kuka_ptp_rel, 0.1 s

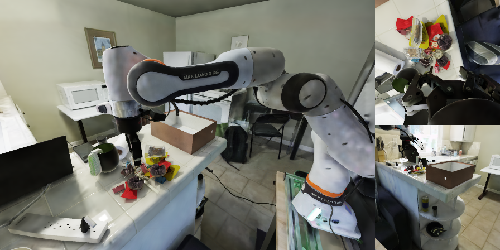R joints 24 41 16 -56 -11 97 -24, 630 402 145, 0 0 -100, -87 50 0, 82. Camera 262 676 471, 45 -79 -42, -86 -51 2

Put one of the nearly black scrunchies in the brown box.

PTP_REL {A1 0.02, A2 0.12, A3 -0.02, A4 -0.11, A5 -0.02, A6 0.23, A7 0.04}
GRIP(82.1)
